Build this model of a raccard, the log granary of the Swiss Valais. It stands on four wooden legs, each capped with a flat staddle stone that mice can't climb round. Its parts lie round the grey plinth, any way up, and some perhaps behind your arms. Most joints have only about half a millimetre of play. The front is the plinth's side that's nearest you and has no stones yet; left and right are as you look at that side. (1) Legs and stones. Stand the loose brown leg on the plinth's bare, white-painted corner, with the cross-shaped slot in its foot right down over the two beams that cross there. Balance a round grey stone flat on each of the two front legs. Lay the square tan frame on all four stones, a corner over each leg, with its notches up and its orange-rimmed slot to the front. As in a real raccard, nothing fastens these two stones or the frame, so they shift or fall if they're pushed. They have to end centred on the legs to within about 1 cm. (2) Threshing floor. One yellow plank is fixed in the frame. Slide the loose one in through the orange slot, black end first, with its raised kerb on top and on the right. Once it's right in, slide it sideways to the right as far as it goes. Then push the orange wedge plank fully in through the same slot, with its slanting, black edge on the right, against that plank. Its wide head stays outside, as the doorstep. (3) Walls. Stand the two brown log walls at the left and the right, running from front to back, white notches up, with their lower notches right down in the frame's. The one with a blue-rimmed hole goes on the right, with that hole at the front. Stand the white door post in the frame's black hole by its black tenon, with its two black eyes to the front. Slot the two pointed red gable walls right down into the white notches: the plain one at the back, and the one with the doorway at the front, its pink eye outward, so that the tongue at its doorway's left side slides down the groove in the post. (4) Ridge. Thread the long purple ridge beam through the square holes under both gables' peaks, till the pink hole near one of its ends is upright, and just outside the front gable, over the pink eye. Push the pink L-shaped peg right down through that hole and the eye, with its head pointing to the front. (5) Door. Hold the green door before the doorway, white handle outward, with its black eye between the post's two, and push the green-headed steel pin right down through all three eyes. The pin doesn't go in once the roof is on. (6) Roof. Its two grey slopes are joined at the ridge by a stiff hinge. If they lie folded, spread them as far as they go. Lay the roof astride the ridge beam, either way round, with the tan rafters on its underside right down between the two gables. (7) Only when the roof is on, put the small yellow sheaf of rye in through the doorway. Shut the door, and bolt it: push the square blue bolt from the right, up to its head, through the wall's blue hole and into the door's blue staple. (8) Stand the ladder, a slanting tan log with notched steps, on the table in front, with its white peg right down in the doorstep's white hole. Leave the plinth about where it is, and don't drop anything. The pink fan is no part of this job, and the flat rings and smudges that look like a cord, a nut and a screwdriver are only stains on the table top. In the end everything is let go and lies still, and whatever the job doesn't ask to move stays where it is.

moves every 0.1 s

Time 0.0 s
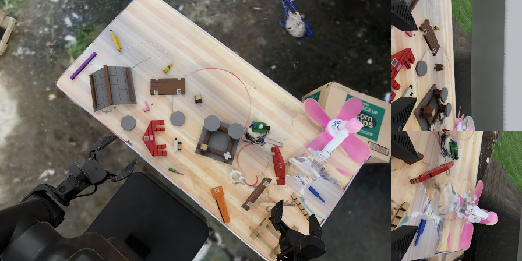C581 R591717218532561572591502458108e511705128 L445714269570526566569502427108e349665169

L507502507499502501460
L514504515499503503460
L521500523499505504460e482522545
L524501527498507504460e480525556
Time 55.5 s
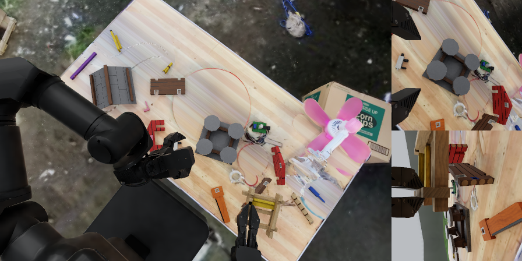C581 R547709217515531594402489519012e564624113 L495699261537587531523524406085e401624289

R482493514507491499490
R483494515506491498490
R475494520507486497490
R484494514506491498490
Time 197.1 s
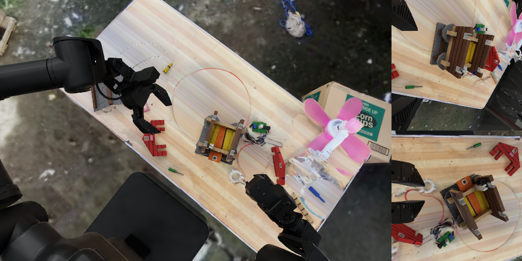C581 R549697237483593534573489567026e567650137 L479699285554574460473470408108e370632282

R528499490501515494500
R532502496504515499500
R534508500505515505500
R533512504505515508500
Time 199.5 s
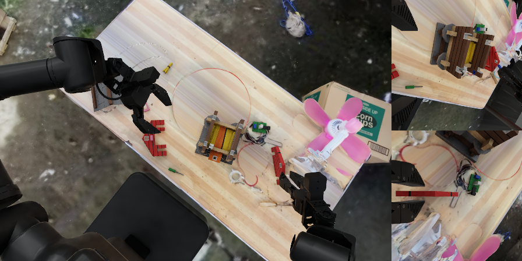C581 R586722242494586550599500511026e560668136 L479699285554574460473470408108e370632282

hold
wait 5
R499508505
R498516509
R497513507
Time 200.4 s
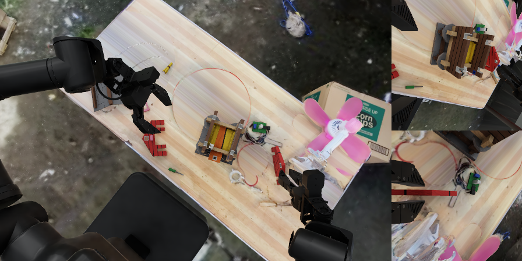C581 R586725244494586551599500511026e559670138 L479699285554574460473470408108e370632282

R498512505
R499512506
R498513506
R498511505
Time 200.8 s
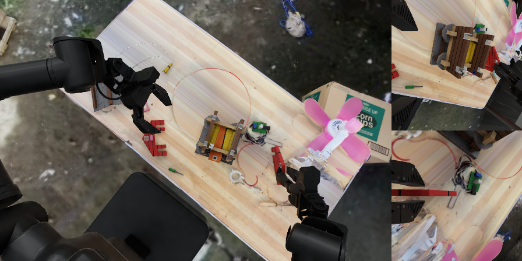C581 R586729246494586551599500511026e559671140 L479699285554574460473470408108e370632282

R499508504
R499507504
R499507504
R499507504
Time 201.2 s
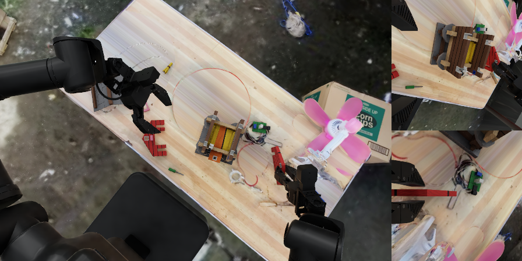C581 R585732248494586551599500511026e558672141 L479699285554574460473470408108e370632282

R499507504
R500504502
hold
hold
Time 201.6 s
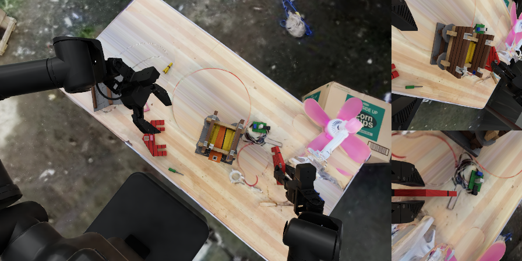C581 R585733248494586550599500511026e558673142 L479699285554574460473470408108e370632282

R500500501499500499474
R500500501499500499474
R499500501500500500483
R499500500500500500488
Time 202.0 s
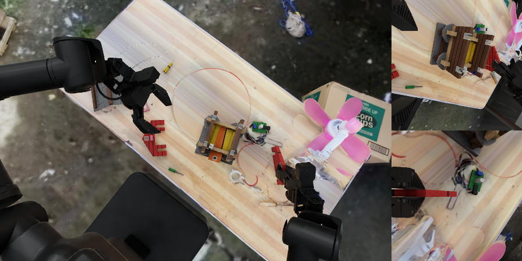C581 R585733248495587550599500511012e558672142 L479699285554574460473470408108e370632282

R499500500500500500488
R499500500500500500488
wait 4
R499489501
R498477502501499500490
R492461515504495497490
R486454524507493494490
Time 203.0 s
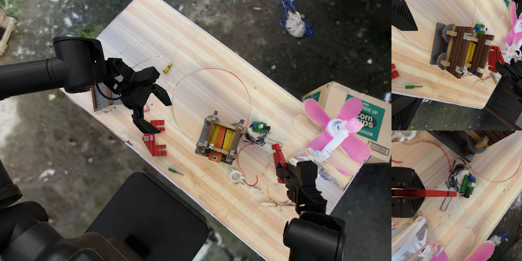C581 R583725250494586551599499513012e559671143 L479699285554574460473470408108e370632282

R476457531510491492490
R471464534511492492490
R467467535513493492490
R465469534514493493490
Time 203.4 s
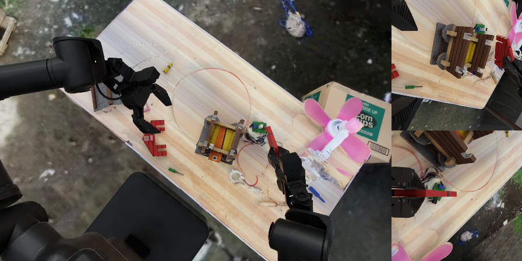C581 R571708265498576565596482523012e558673146 L479699285554574460473470408108e370632282

R464471532513494493490
R465472533513494492490
R467475529511495493490
R472482523508496494490
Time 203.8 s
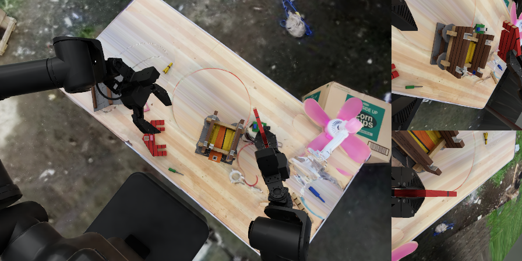C581 R558697278501563577591468525012e554677150 L479699285554574460473470408108e370632282

R475483522508496494490
R484488515505497496490
R484488515504497496490
R482483520505497493490
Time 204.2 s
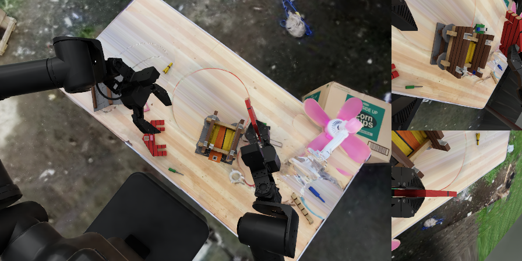C581 R551692285502557582588460526012e553678154 L479699285554574460473470408108e370632282

R475480524506496493490
R484487515504497496490
R485487515502496495490
R483484520502495492490
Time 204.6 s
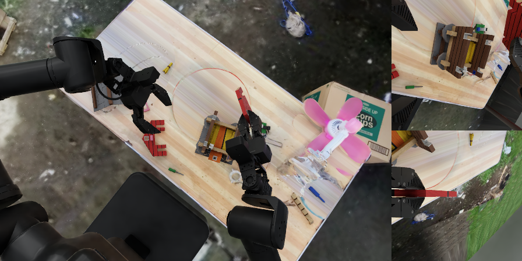C581 R544686292502553585583452528012e552676160 L479699285554574460473470408108e370632282

R477480525503494491490
R476480525498491491490e502480530
R474478524494487490490
R484481515491487492490
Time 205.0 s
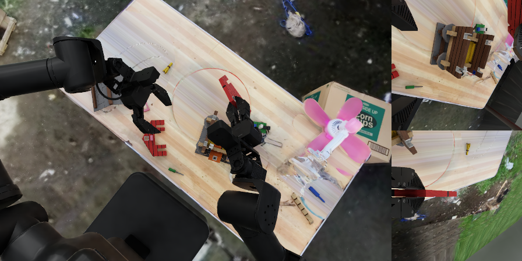C581 R534680300497556583573445540012e553669171 L479699285554574460473470408108e370632282

R493488504489487495490
R504494495487488499490
R511499490486490501490
R515500488486491501490
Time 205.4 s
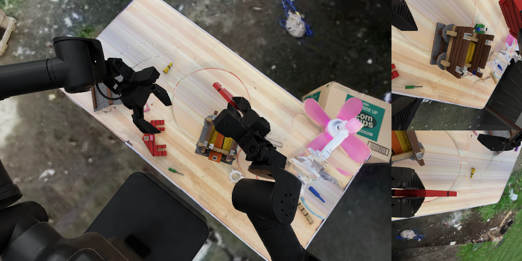C581 R532679297481573566561456566012e558654175 L479699285554574460473470408108e370632282

R513501487486490502490
R513501487486490503490
R514502487485491503490
R512501487485491504490
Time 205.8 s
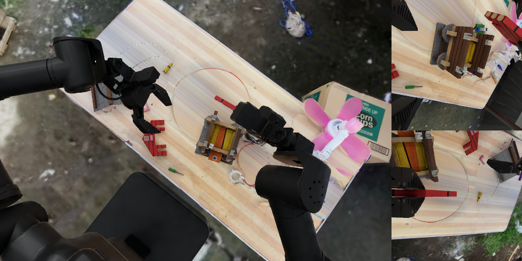C581 R536681291468584544551476583012e559644178 L479699285554574460473470408108e370632282

R510501487486491505490
R503500490487490506490
R495499494488489507490
R492505500493491505490
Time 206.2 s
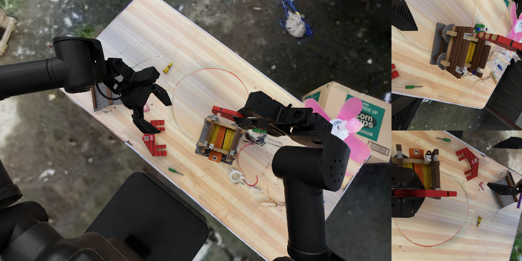C581 R535681287455587522538496592012e555639185 L479699285554574460473470408108e370632282

R494511503496494502490
R494514501497495502490
R496509501498498501490
R500509500
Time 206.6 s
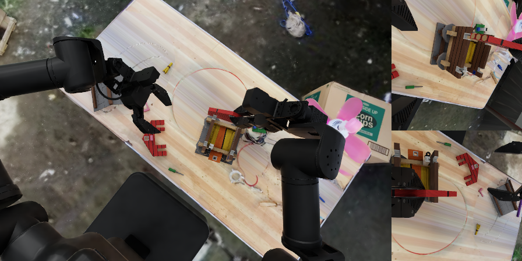C581 R533685287452586517533499594012e552640189 L479699285554574460473470408108e370632282

R500508500
R501509500e501496499
R500509500e502494499
R504507499500499499490
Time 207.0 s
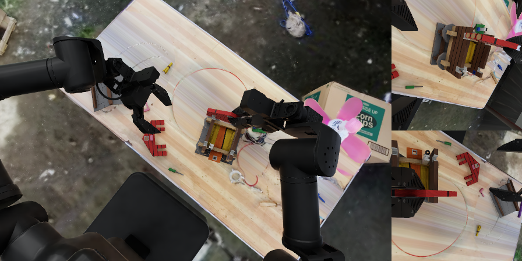C581 R533689287452586517532500595012e552639189 L479699285554574460473470408108e370632282

R503507499
R502505499
R501504499
hold
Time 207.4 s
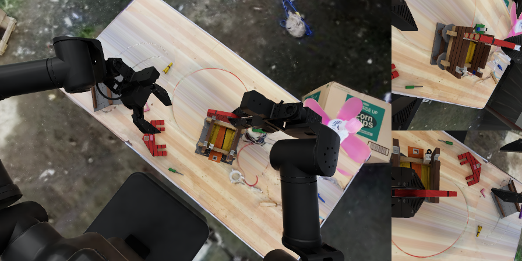C581 R533690287452586517532500595012e552640189 L479699285554574460473470408108e370632282

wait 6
R501501500
R501501499
R501503499
R500505500
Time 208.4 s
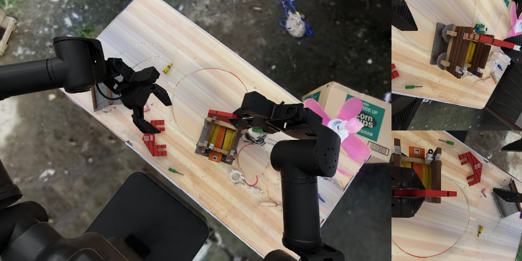C581 R534691287452586517532499595012e553640189 L479699285554574460473470408108e370632282

R499505500
R500504500
R500504500
R500504500
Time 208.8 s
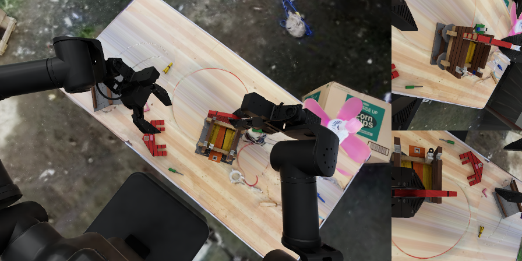C581 R534693287452586517532500595012e552641189 L479699285554574460473470408108e370632282

R499505500e501496500
R499505500e501495500
R502505500
R501505500
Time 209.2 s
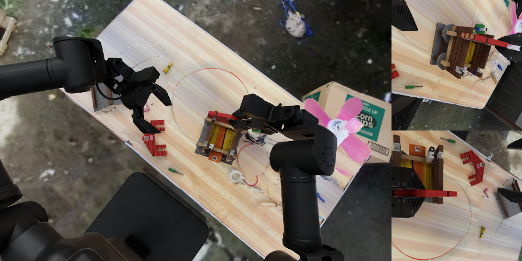C581 R534695287452586517532500595012e553640189 L479699285554574460473470408108e370632282

R500503500
R499503500
R499504500
R499504500
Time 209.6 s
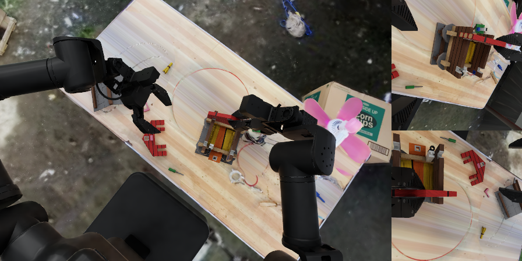C581 R533697287452586517532500595012e553641189 L479699285554574460473470408108e370632282

R500504500
R500504500
R500505500
R500506500
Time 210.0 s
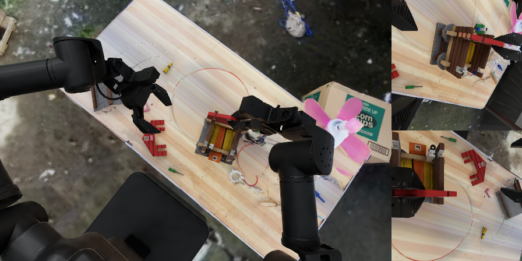C581 R534698287452586517532500595012e553641188 L479699285554574460473470408108e370632282

R500507500
R499507500
R500507500
R500505500
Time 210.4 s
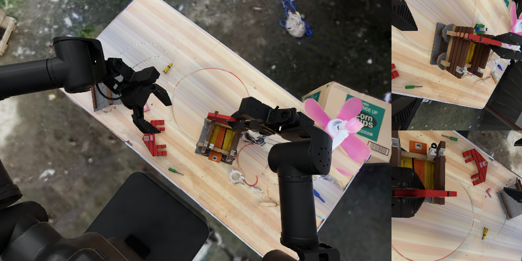C581 R534700287452586517532499595012e552643189 L479699285554574460473470408108e370632282

R500504500
R500504500
R500505500
R500506500
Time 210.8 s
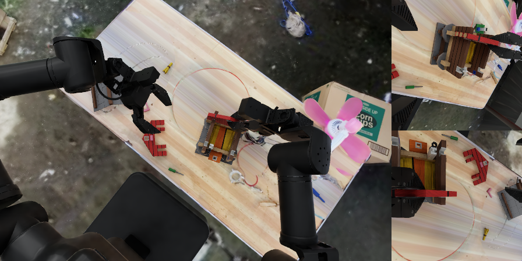C581 R534702287452586517532499595012e552643189 L479699285554574460473470408108e370632282

R500507500
R500507500
R500508500
R500505500
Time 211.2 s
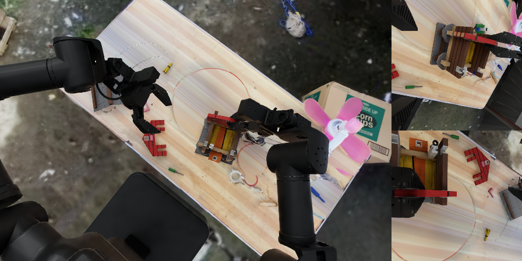C581 R533704287452586517532500595012e552644189 L479699285554574460473470408108e370632282

R500504500
R500504500
R500505500
R500504500
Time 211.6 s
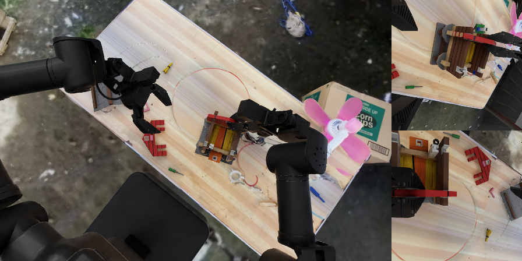C581 R534706287452586517532499595012e552645189 L479699285554574460473470408108e369632282

R500503500
R500503500
R500500500
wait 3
R500500500500500500519 L493497501505504496460
R500500500500500500519 L486495502510507492460
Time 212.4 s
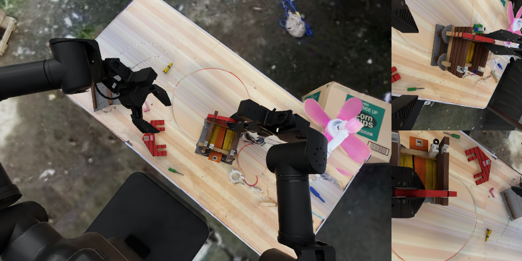C581 R534706287452586517532499595019e552645189 L477698286556574462469476408094e367633281

R500500500500500500516 L484494500512508489460
R500500500500500500507 L486494499513508489460
R502496499 L486495499512508489460
R504492498 L487495498512509489466
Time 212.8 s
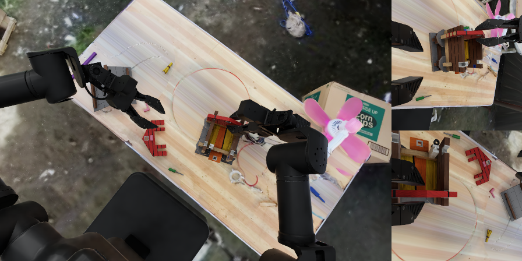C581 R534705287452586516532500595030e552645189 L472695287564571470456501410040e355637273

R509483498 L487497499512509489480
R512476497 L488497498512509489492
R512476498 L487498499512508489500
R511479498 L487498498512508489500
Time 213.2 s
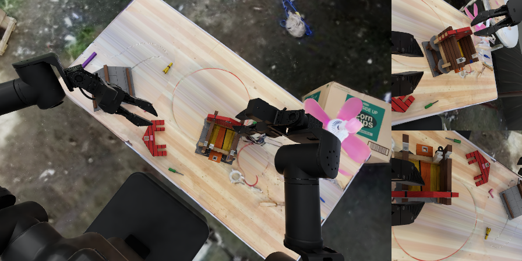C581 R538699285452586516532500595030e553642188 L467694288571566474448524418027e348640267

R509480498 L488499499512508490500
R510480498 L489499501513508490500
R502482496501499500529 L488498502513508489500
R494484494501498500529 L488498502512507489500
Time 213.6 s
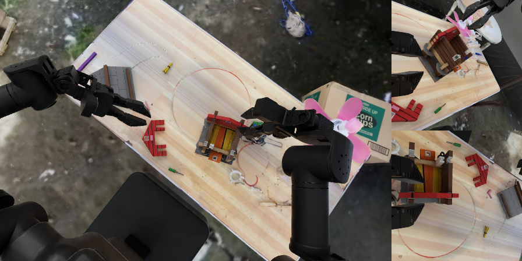C581 R540692283452586516531500595044e555639186 L462692287578558477444551435027e344643261

R479492492501497501522 L489500502510506491500
R469500492500496501509 L491500501508505493500
R463505491500495500500 L492500502508505493500
R477503495 L495500502505503496500
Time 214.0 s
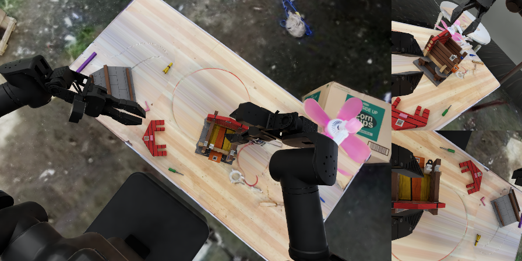C581 R529691281451586514527499596059e557639183 L459691288583552478445565447027e342644260

R478502493500497500500 L495500502505503496500
R471502492500496501500 L494498501507505494500
R462502490500494501500 L492499503508505493500
R477501494499497500500e500497500 L496499502505503496500
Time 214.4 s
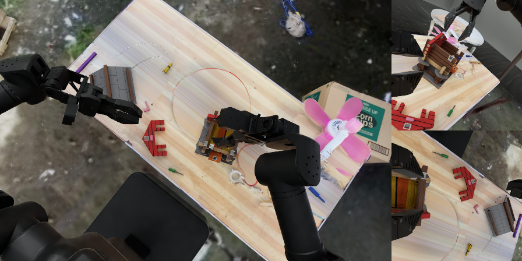C581 R518692278450586512522499598060e557640182 L457690288585547477448574457027e342644260

R477500493499496500500 L496499501505503496500
R471499493500495500500 L495498501508505494500
R463499491500494500500 L493498502508505493500
R477500494500496500500 L496498502505503496500
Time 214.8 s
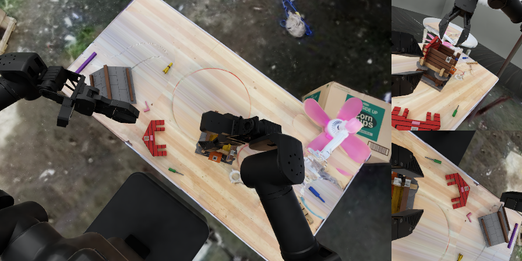C581 R508692275450586509517500599060e557639183 L455689288587543476452581468027e343644260

R476503494500496500500 L495499502505503496500
R470506492500495500500 L494497500508505493500
R462507489500493501500 L493498502509505493500
R477504493500496501500 L496498502505503496500
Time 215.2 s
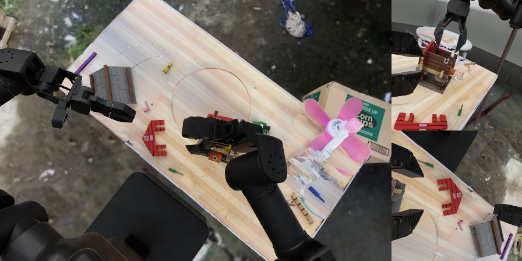C581 R496694272449586505510499600060e555641185 L452689288589538475457588480027e344644261

R479510494499497501500 L496497502505503496500
R474517493500496500500 L494497501508505494500
R467521490499493500500e491518507 L493497502508506493500
R481513494499496500500e494513505 L496498502505503496500
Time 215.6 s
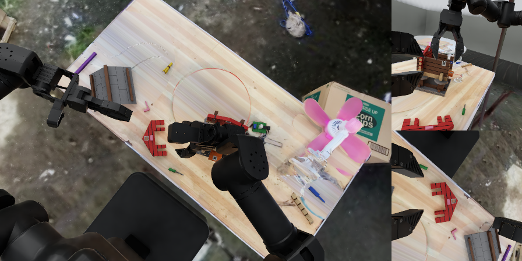C581 R487700269450586502504500600060e553645187 L449688289590533473464593491027e345644262

R485517496500497501500 L496498502505503496500
R485525497500496501500 L493497501508505493500
R481533493499494501500 L492495502509505493500
R489521496499497500500 L496496502505503496500
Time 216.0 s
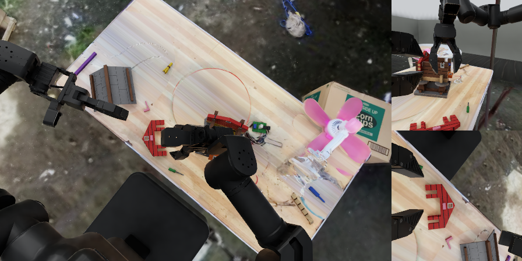C581 R481710268449586499498500600060e550650189 L447687289591529470471596503027e345644263

R492522497499497500500 L495496502505503495500
R491529498500496500500 L491497501507505494500
R488536495499496500500 L491494501508505493500
R492522496 L495496502505503495500
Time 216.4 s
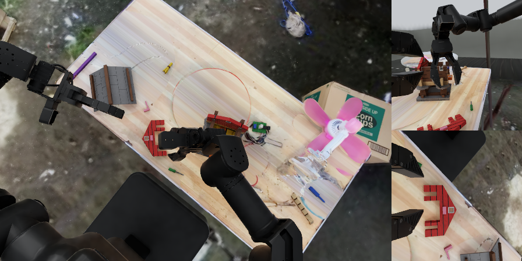C581 R478720267449586496494500600060e548655190 L443686290591524467479597514027e345644263

R493518497500498501500e494514500 L495496500505503496500
R493519499e493515500 L493497500506504495500
R491519497499498501500 L493494500505503495500
R492515498 L495496500504503496500
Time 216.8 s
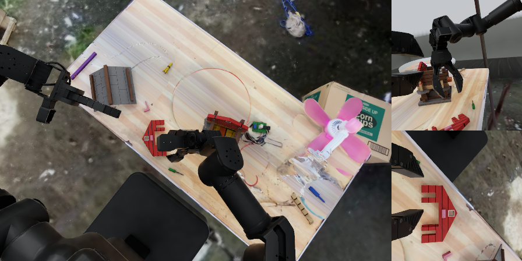C581 R476727267449586496491500600060e546659190 L440685290591521465486597522027e344645262

R494512499 L496497500504502497500e498496499
R495509499 L499498500e499495499
R495507499
R495507499
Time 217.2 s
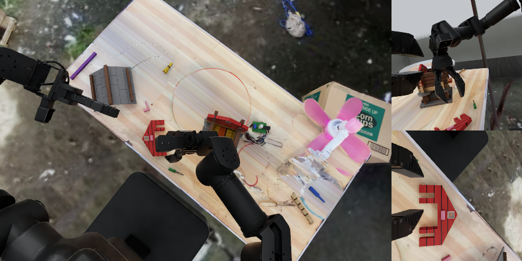C581 R474731266449586495491500600060e544661190 L440684290591521464488596525027e344644261

R495507499
R496507499
R496506499
R497504499
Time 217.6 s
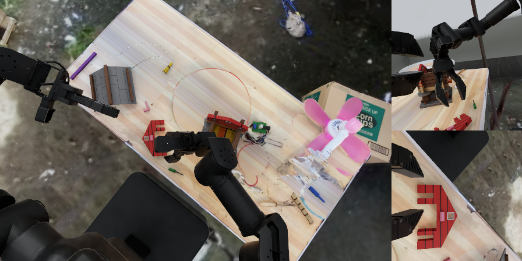C581 R473733266449586495491500600060e543662190 L440684290591521464488596525027e344644261

R498501500
hold
hold
R493508500
R488515500
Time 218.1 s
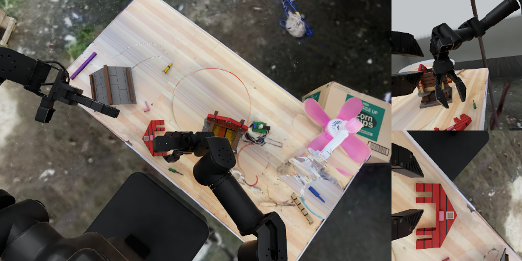C581 R471735267449586496491500600060e542663191 L440684290591521464488596525027e344644261

R491512498
R493511498
R493512500501499499500
R492512498
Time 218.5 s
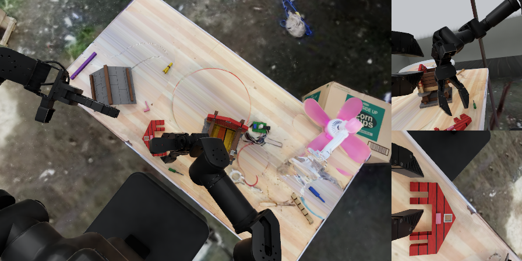C581 R468740266450586495490500600060e540665192 L440684290591521464488596525027e344644261

R493509498
R496508499
R496507499
R496506499
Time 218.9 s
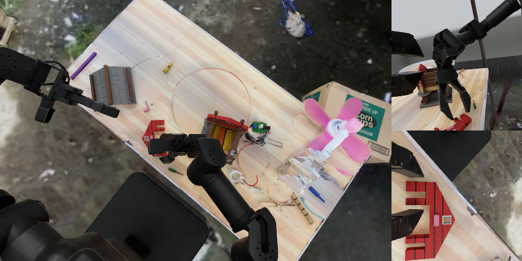C581 R467743266450586495490499600060e539667192 L440684290591521464488596525027e344644261

R495506499
R495507499
R497505499
R499502499
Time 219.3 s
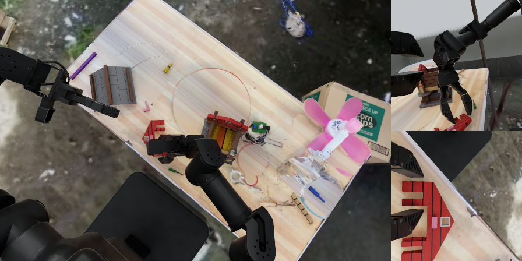C581 R465745266450586495490500599060e538668192 L440684290591521464488596525027e344644261

hold
R499500500500500500460
R500500500500500500460
R500500500500500500460
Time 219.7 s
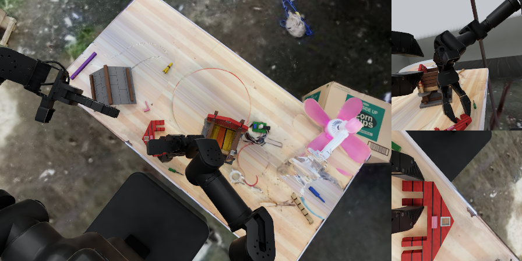C581 R465745266450586495490500599046e537668192 L440684290591521464488596525027e344644261

R500500500500500500460
R500500500500500500460
R500500500500500500460
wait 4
R500490500
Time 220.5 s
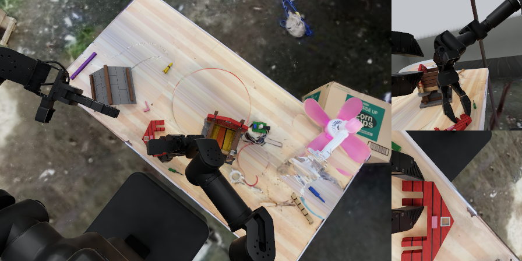C581 R465745266450586495490500599046e537668192 L440684290591521464488596525027e344644261

R500480499500500501490
R504468501502500500490
R510464502504500499490
R509465502505500498490
